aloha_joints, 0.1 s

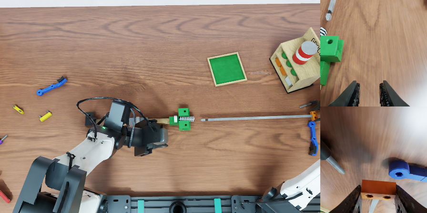R joints -42 130 97 -77 -18 34, 290 -454 43, -3 43 -90, -99 -15 -4, 32. L joints -19 85 28 -9 52 59, 199 49 68, 0 -82 -58, -100 -2 3, 18. Camera 22 31 905, 33 3 -94, 0 -100 -4
[-0.327, 1.492, 0.485, -0.160, 0.908, 1.025, 0.19, -0.727, 2.277, 1.699, -1.339, -0.307, 0.601, 0.34]

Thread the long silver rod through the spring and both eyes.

[-0.327, 1.492, 0.485, -0.160, 0.908, 1.025, 0.19, -0.714, 2.260, 1.676, -1.321, -0.310, 0.625, 0.00]
